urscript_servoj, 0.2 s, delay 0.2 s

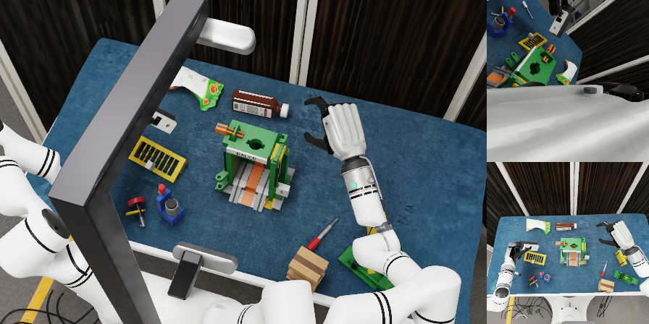R joints 27 -72 37 -93 -99 56 23, 469 -138 360, 19 87 -45, 65 23 72, 60, tips -14 65 143, -27 139 142, -27 81 80, -45 84 77, -63 89 72. L joints -42 -69 -26 -121 0 75 -15, 460 259 216, 69 -72 -10, 64 67 -38, 55, tips 12 66 143, 25 137 142, 30 85 81, 49 88 78, 67 93 74. Camera -295 -242 1502, 47 16 -87, 31 -95 0
servoj([0.4775, -1.2572, 0.6423, -1.6257, -1.7267, 0.9724, 0.4027]) # right
rq_move(106) # right
set_thumb([-0.014, 0.065, 0.143]) # right
set_index([-0.027, 0.139, 0.142]) # right
set_middle([-0.027, 0.081, 0.080]) # right
set_ring([-0.045, 0.084, 0.077]) # right
set_little([-0.063, 0.089, 0.072]) # right
servoj([-0.7277, -1.2049, -0.4533, -2.1135, -0.0021, 1.3074, -0.2701]) # left
rq_move(119) # left
set_thumb([0.012, 0.066, 0.143]) # left
set_index([0.025, 0.137, 0.142]) # left
set_middle([0.030, 0.085, 0.081]) # left
set_ring([0.049, 0.088, 0.078]) # left
set_little([0.067, 0.093, 0.074]) # left

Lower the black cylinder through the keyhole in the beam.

servoj([0.6198, -1.3914, 0.6356, -1.4763, -1.7828, 1.0223, 0.4975]) # right
rq_move(87) # right
set_index([-0.027, 0.138, 0.142]) # right
servoj([-0.6865, -1.1736, -0.5139, -2.1103, 0.0480, 1.1615, -0.3489]) # left
rq_move(170) # left
